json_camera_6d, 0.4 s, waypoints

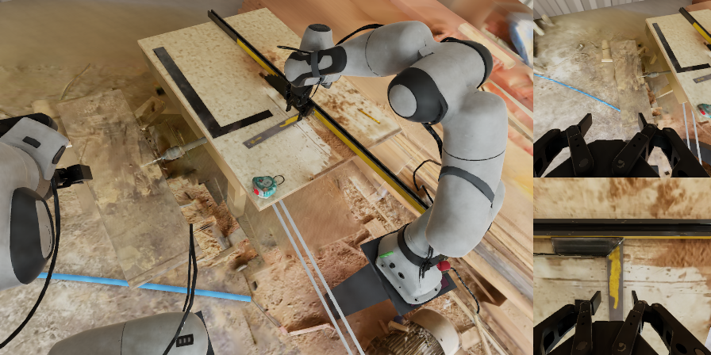R 107 -246 1238, -14 59 80, 63 67 -38, 60. L -415 14 629, -30 6 95, 91 -26 31, 88. Camera 992, 12 -51 -85
{"right": {"position": [0.107, -0.246, 1.238], "rotation": [0.762, -0.447, 0.468, 0.631, 0.674, -0.383], "gripper": 0.060}, "left": {"position": [-0.415, 0.014, 0.629], "rotation": [-0.269, -0.963, -0.023, 0.915, -0.263, 0.306], "gripper": 0.088}}

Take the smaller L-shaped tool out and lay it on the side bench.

{"right": {"position": [0.107, -0.239, 1.262], "rotation": [0.785, -0.458, 0.417, 0.610, 0.692, -0.387], "gripper": 0.060}, "left": {"position": [-0.415, 0.014, 0.629], "rotation": [-0.270, -0.963, -0.023, 0.915, -0.263, 0.306], "gripper": 0.088}}
